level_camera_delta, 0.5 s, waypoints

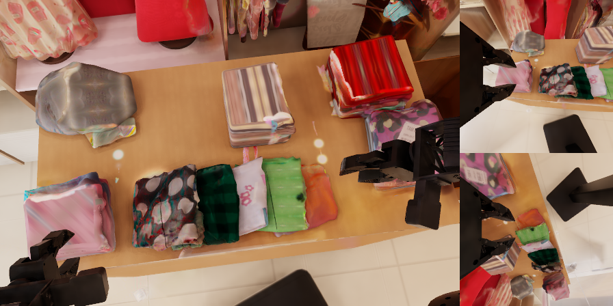R 251 785 214, -42 90 9, -88 -44 20, 47. L -339 751 51, -7 89 45, 14 46 -88, 47. Camera 1004, -2 95 32, 100 2 0

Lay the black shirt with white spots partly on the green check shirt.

done
